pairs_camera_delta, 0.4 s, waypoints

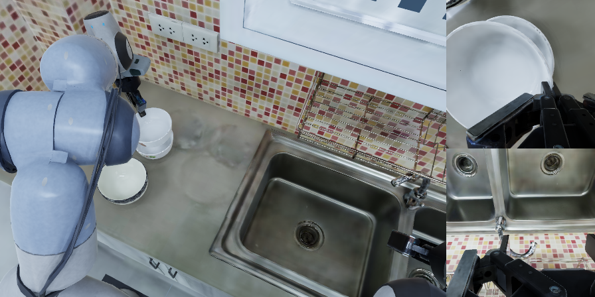R 366 188 570, 18 13 97, -91 -36 22, 88. L -277 -122 1063, 15 66 74, -58 -54 61, 5. Camera 962, 0 -53 -85

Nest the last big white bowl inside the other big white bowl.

L: position x=-2 y=+31 z=+29 rotation rx=-0.1 ry=-0.2 rz=+1.9 grip=-4
